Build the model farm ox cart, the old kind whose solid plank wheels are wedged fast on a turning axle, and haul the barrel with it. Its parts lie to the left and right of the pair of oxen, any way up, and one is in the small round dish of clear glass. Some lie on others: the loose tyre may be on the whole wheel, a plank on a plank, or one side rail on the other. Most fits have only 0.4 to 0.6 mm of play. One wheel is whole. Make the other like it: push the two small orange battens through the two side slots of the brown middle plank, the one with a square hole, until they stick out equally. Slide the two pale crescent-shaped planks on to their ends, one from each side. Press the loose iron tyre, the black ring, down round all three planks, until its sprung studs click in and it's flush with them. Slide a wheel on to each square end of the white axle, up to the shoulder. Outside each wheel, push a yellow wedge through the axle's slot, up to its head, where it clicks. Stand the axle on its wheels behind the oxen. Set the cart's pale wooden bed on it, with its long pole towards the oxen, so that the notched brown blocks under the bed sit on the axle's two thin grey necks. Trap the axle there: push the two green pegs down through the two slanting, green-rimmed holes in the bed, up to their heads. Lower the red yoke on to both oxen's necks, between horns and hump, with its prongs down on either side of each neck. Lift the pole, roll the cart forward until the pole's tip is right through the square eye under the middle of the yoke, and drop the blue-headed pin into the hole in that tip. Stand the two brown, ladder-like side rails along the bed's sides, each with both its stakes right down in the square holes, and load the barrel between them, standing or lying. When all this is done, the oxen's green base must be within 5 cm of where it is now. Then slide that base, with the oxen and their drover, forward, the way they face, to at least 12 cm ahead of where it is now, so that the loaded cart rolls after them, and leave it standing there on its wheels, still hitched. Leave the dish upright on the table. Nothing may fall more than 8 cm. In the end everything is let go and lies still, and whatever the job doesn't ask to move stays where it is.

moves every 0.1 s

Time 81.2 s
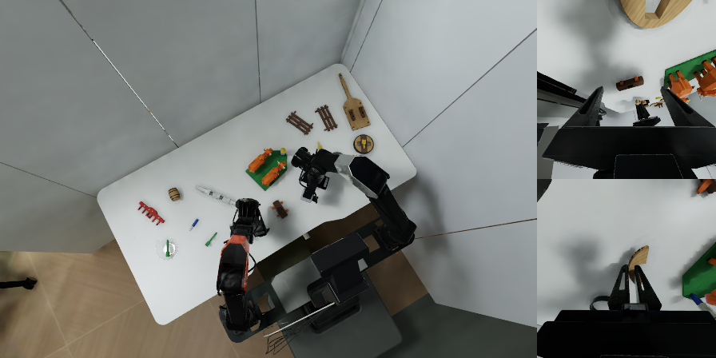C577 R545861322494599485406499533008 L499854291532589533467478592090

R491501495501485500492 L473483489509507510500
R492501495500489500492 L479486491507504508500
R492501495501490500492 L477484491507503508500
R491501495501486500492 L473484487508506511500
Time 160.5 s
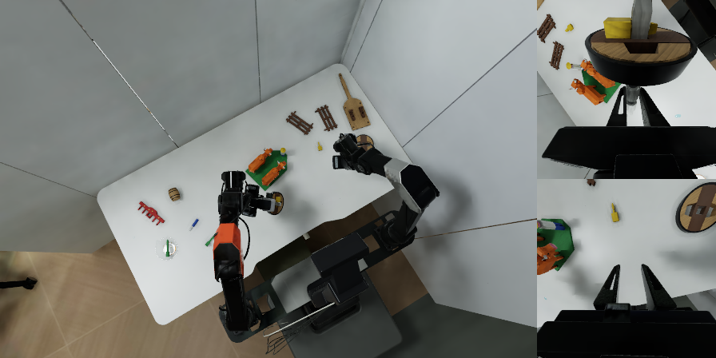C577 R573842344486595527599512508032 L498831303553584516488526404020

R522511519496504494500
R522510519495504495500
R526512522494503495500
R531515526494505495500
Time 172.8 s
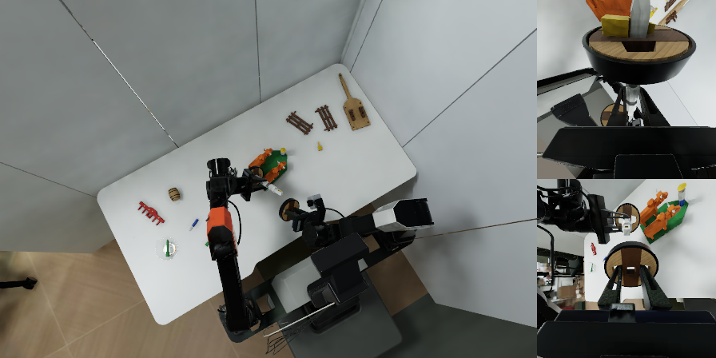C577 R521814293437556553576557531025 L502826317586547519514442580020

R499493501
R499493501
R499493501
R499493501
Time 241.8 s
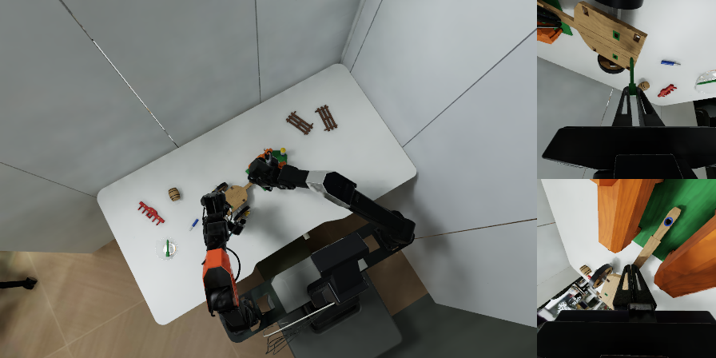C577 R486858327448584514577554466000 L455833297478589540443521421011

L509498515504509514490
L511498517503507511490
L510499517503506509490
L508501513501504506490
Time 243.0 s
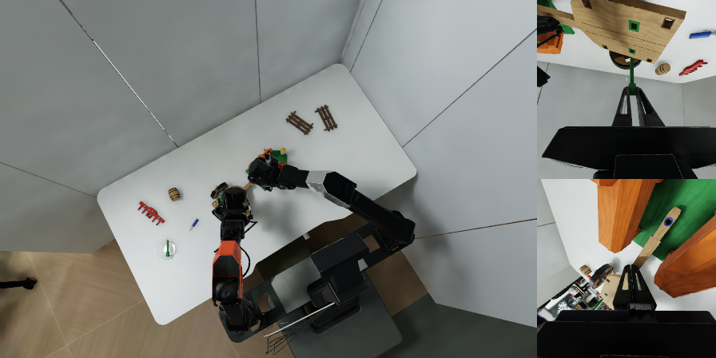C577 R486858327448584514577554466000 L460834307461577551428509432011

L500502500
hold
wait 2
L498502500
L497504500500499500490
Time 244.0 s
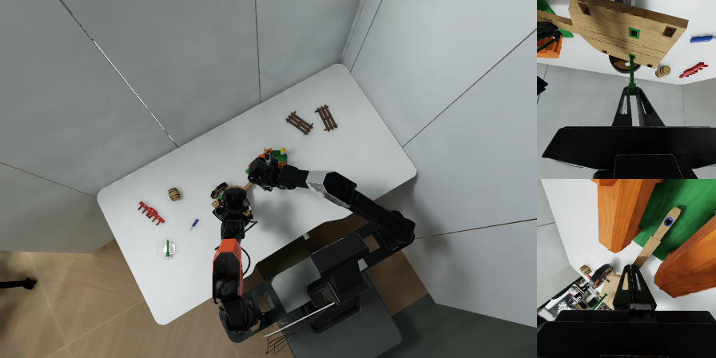C577 R486858327448584514577554466000 L460837307461576551428508431011

L499505500
L499504500
L500506500
L500508500
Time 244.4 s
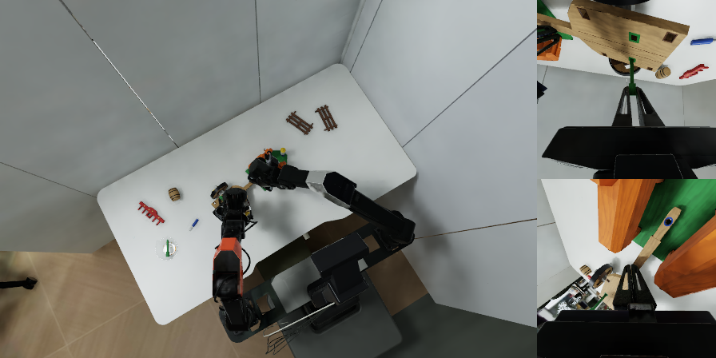C577 R486858327448584514577554466000 L460838307461576551428509431011

L500507500
L500507500
L501507500
L501507500
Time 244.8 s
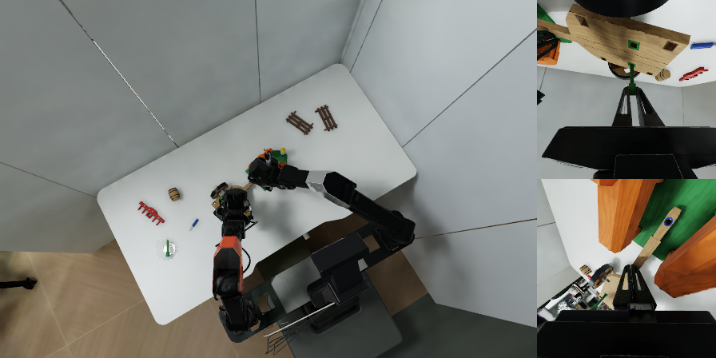C577 R486858327448584514577554466000 L460841307460576551428508431011

L500507500
L500508500
L500507500
L500508500
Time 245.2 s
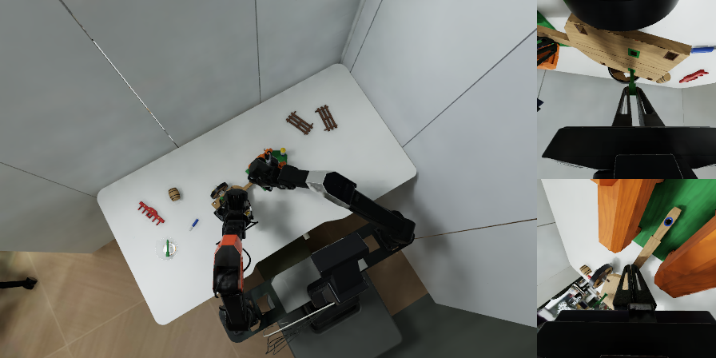C577 R486858327448584514577554466000 L460843307460576551428508431011

L501508501
L501508500
L500508500
L500508500
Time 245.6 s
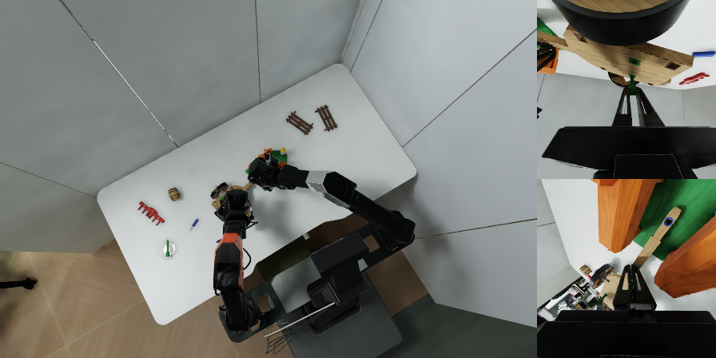C577 R486858327448584514577554466000 L460845307460576551428508431011

L500507500
L501508500
L501508500
L501508500
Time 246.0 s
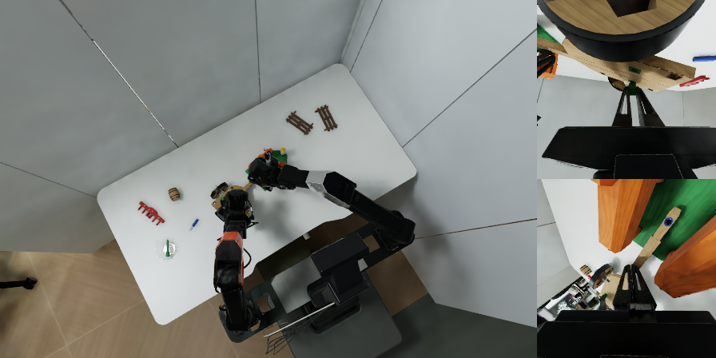C577 R486858327448584514577554466000 L461848307460576551428508431011

L500505500
L500503500
L500502500
L500502500
L500502500
L500502500
L500502499
L500502499
hold
L500502500
L500501500
L500499501
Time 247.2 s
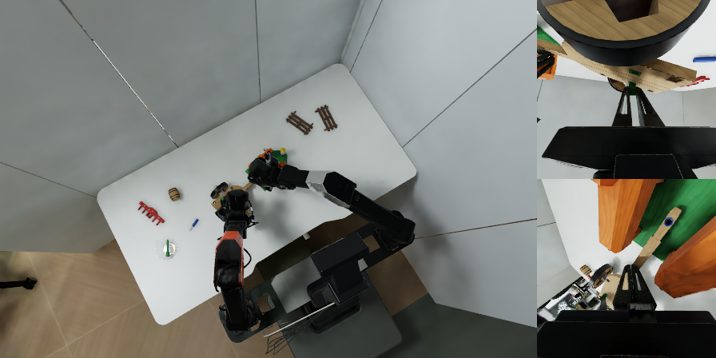C577 R486858327448584514577554466000 L460848308460576551428508431011

L501499501501500500514
L501500500500500500508
L500499500500500500505
L500497500
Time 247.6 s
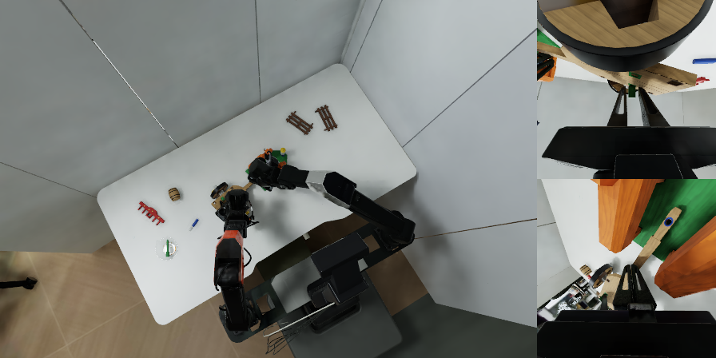C577 R486858327448584514577554466000 L461849308460577550428508431019

L500496501
L500496501
L503483496
L506470492
L499467490503496497500
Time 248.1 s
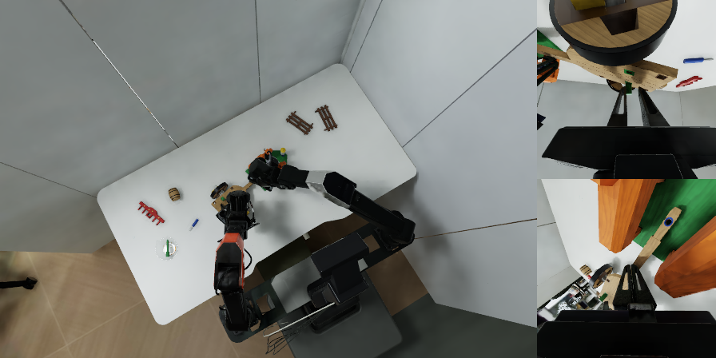C577 R486858327448584514577554466000 L462846304460579547429506430019

L491469489505491494500
L484481487504487492500
L481490487503484490500
L479496487503483490500
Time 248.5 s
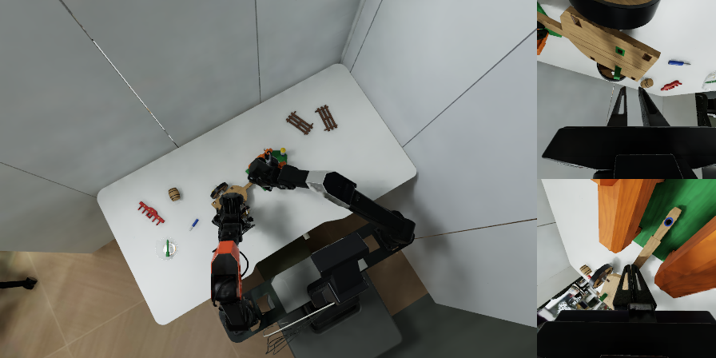C577 R486858327448584514577554466000 L458841300462581544442516420019

L478498486503483491500
L478499485502482491500
L478499485502482491500
L478500486502482491500
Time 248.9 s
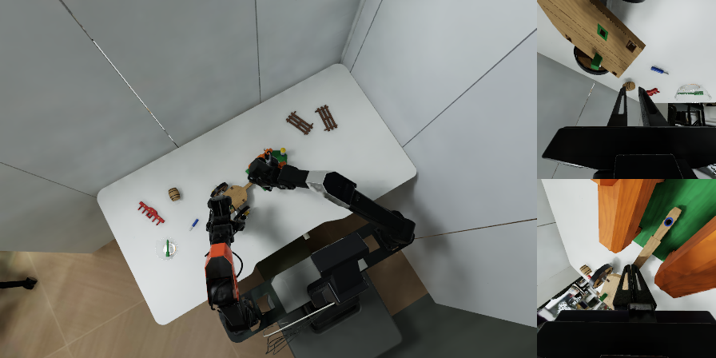C577 R486858327448584514577554466000 L451842294464586537467525409019

L478499487502482492500
L478500487502482492500
L479500487502482492500
L479500486502481493500
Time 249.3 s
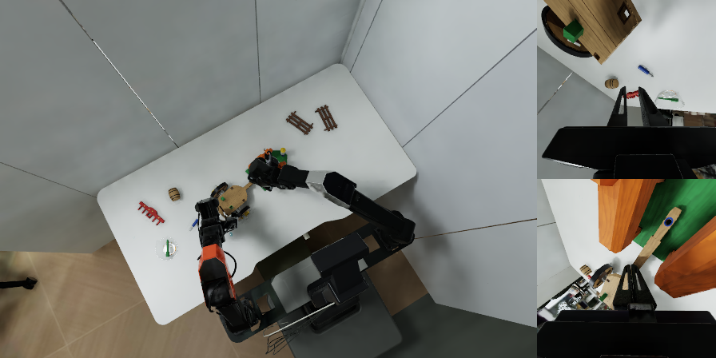C577 R486858327448584514577554466000 L443843288467590529498530405019

L479501486502481493500
L479501486502482493500
L479501487502481493500
L480501487502481493500
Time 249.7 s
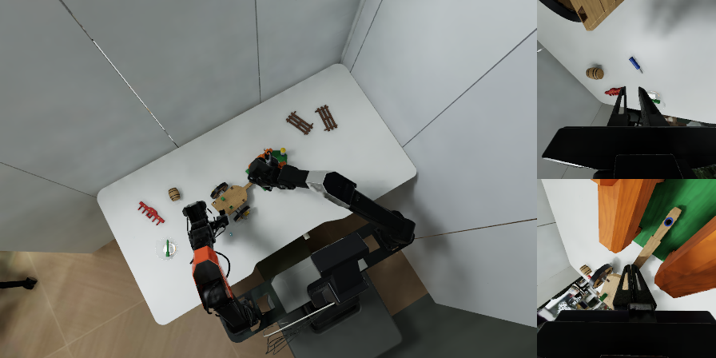C577 R486858327448584514577554466000 L437843283470592524526532409019

L480502487502481493500
L480503486502481493500
L480503486502481493500
L480503486501481493500
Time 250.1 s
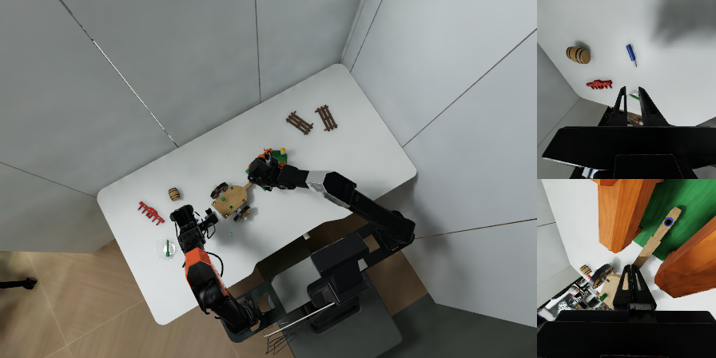C577 R486858327448584514577554466000 L431844278474594520549531418019

L480503487501481494500
L480503487501481494500
L481503487501481494500
L481503487502481494500
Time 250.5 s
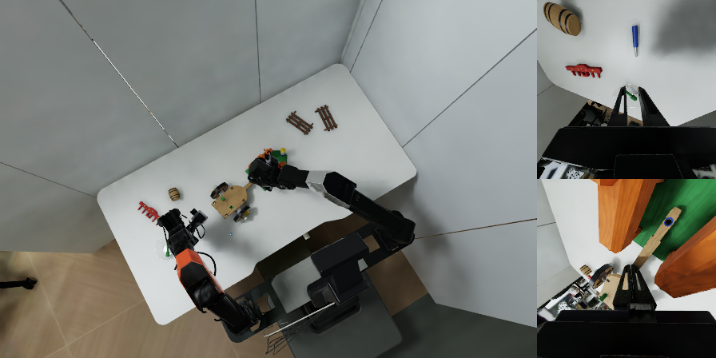C577 R486858327448584514577554466000 L424845273479597515574526438019

L482503487502481494500
L481503486501481494500
L481503486501481494500
L481504486501480494500
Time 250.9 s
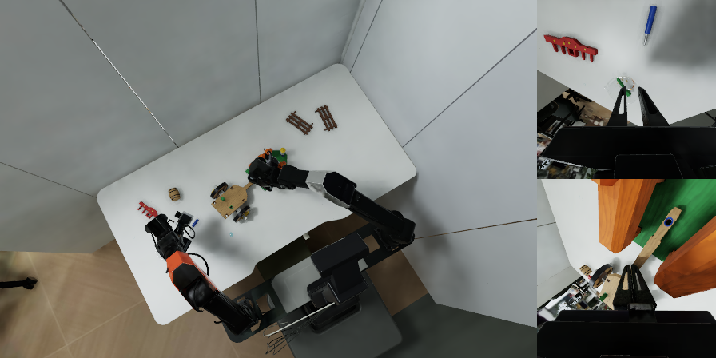C577 R486858327448584514577554466000 L419846269483598513588521457019

L481504486501481494500
L481503487502481494500
L481503486502480494500
L482504486501480494500
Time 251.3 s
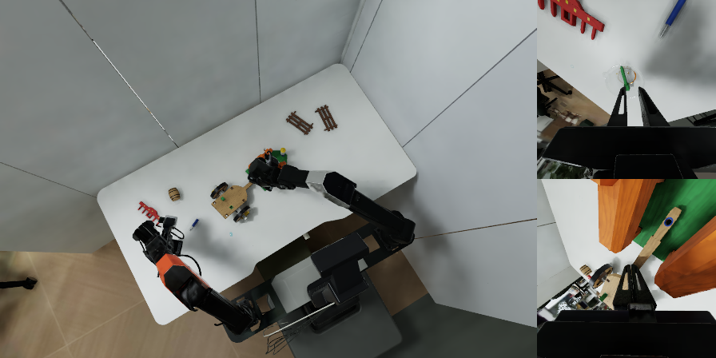C577 R486858327448584514577554466000 L412847264490599512598512487019

L484505488501482494500
L489504492501489496500
L493507495500495499500
L496509497500497500500
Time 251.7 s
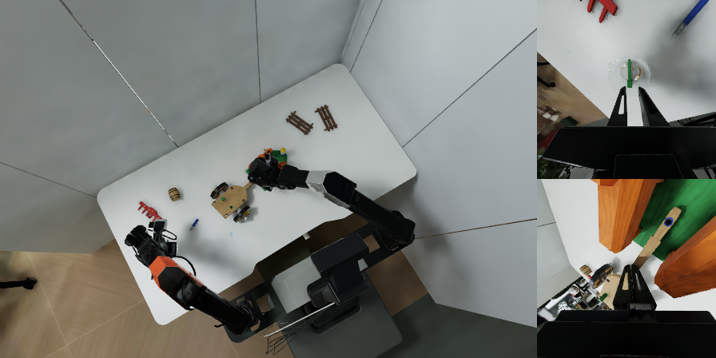C577 R486858327448584514577554466000 L408849261492599512600508500019

L496509498
L497509497499498499500
L497509497
L497509498500498499500
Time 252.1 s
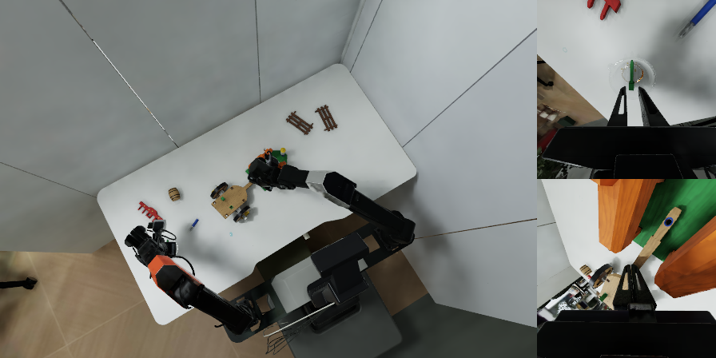C577 R486858327448584514577554466000 L407852261492599512600507503019

L498508497
L498505498
L499502499
hold
